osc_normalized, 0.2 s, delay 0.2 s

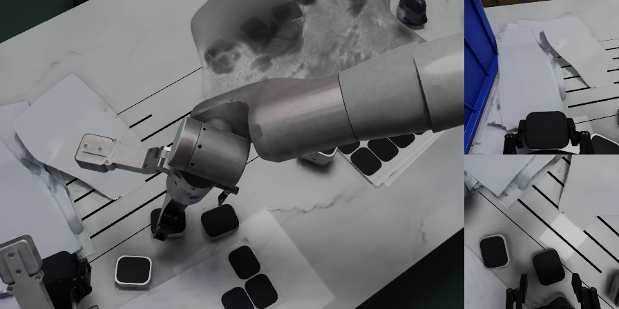R 456 12 76, 22 23 -95, 73 -68 0, 61. L 442 197 94, 80 -5 -60, -7 -100 0, 58. Camera 155 65 864, 38 -21 -90, -49 -87 0

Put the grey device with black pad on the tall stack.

[-0.035, 0.062, -0.018, 0.006, -0.013, 0.032, -0.77, 0.000, 0.000, 0.000, 0.000, 0.000, 0.000, 0.53]
